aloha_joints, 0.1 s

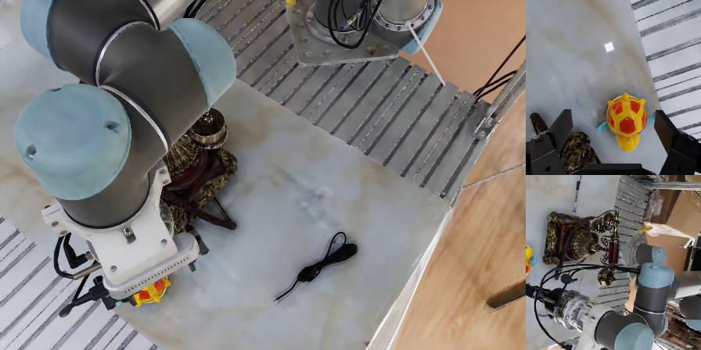R joints 1 -60 65 -95 -90 -67, 695 122 95, 0 0 -100, 94 -34 -1, 88. Camera 767 332 750, -40 -27 -87, -60 80 3
[0.016, -1.048, 1.133, -1.650, -1.568, -1.170, 1.00]

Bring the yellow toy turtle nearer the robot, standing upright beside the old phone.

[-0.034, -1.034, 1.156, -1.687, -1.569, -1.218, 1.00]
